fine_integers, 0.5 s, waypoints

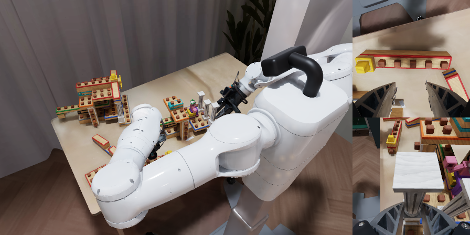R 343 -79 119, 16 71 -69, 98 -21 1, 20. L 349 270 120, 25 -8 -96, 25 97 -1, 41. Camera -238 542 957, 57 -40 -71, -58 -82 0
34304,-7893,11912,-19527,-15775,-8394,1967,34912,26990,11982,3655,28543,-689,4125

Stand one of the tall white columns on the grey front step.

34160,-8052,11003,-19685,-15738,-8286,0,34765,27029,11017,3946,28549,-557,4222
